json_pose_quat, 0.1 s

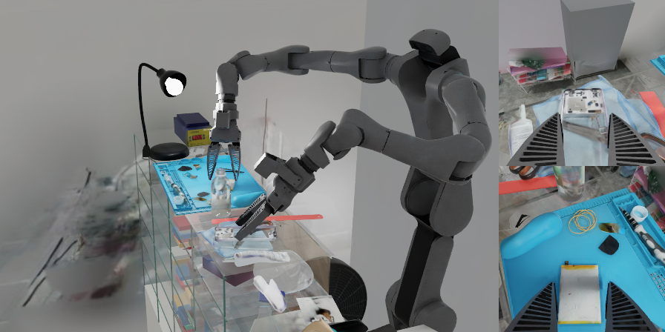R 587 -217 32, 19 38 -91, 89 -45 0, 75. L 676 184 45, 63 -25 -73, -37 -93 1, 71. Camera 1191 1560 768, -34 -87 -35, -93 36 0
{"right": {"position": [0.587, -0.217, 0.032], "rotation": [0.112, -0.831, -0.512, -0.184], "gripper": 0.075}, "left": {"position": [0.676, 0.184, 0.045], "rotation": [0.071, 0.914, -0.174, 0.358], "gripper": 0.071}}

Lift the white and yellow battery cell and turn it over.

{"right": {"position": [0.585, -0.215, 0.023], "rotation": [0.116, -0.831, -0.513, -0.183], "gripper": 0.076}, "left": {"rotation": [0.071, 0.915, -0.174, 0.358], "gripper": 0.060}}
